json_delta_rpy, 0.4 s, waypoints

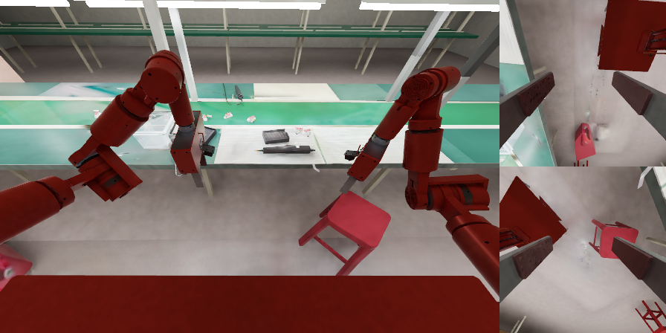R 450 -330 174, 0 1 -100, 75 -66 0, 82. L 458 148 203, 1 0 -100, -100 -6 -1, 80. Base. Head 0 48. Camera 111 0 612, 68 -1 -74, 0 -100 1

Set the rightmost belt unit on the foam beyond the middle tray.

{"right": {"position": {"x": 0.0, "y": 0.2, "z": 0.3}, "grip": 0.85}, "left": {"position": {"x": 0.0, "y": -0.3, "z": 0.3}}, "base": {"forward": 19.5, "left": -3.5, "turn_left": -0.2}, "head": {"pan": 0.0, "tilt": -0.2}}
